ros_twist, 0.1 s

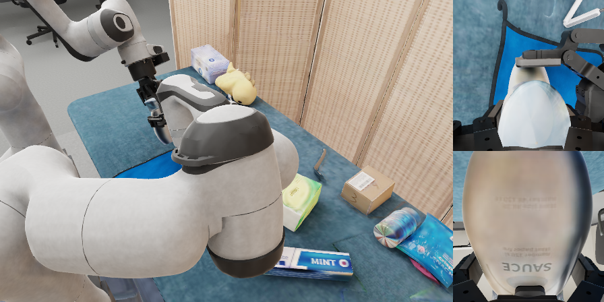R 367 193 137, -31 87 -39, -95 -30 7, 77. L 364 198 152, 11 -51 -85, 29 -80 52, 43. Camera 140 -627 698, 37 66 -65, 87 -49 0

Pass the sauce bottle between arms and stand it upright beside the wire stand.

right_twist: {linear: {x: 0.014, y: -0.002, z: -0.004}, angular: {x: -0.02, y: -0.02, z: -0.04}}
right_gripper: {position: 0.038}
left_twist: {linear: {x: -0.003, y: 0.000, z: 0.005}, angular: {x: -0.03, y: 0.06, z: 0.01}}
left_gripper: {position: 0.003}
